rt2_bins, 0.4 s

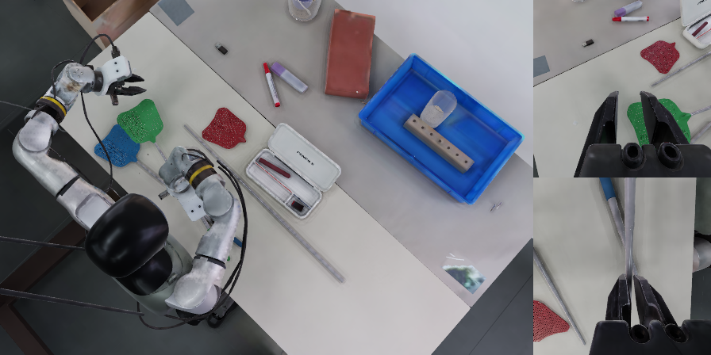R 169 70 56, -2 -8 -100, -96 28 0, 7. L 289 321 156, 63 -43 -65, -56 -83 0, 22. Camera 65 -269 1431, 19 16 -97, 65 -76 1

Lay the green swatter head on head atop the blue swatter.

0 115 133 125 127 130 150 253 128 128 128 128 128 128 181
